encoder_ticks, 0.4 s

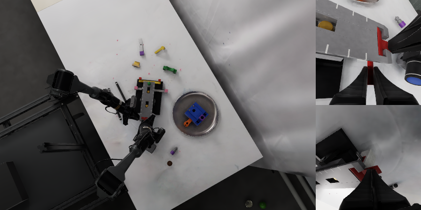R joints 24 103 -60 30 41 65, 310 -83 87, 13 40 -91, -86 -42 -30, 0. L joints -41 109 -42 36 -27 -60, 288 -31 55, 39 -67 -63, -50 -73 47, 9. Camera 310 -223 1442, 8 14 -99, 88 -48 0
2325,3217,1363,2385,2518,2784,0,1585,3291,1566,2458,1742,1367,9

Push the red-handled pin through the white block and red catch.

2326,3220,1363,2383,2522,2790,0,1585,3291,1565,2461,1742,1365,24
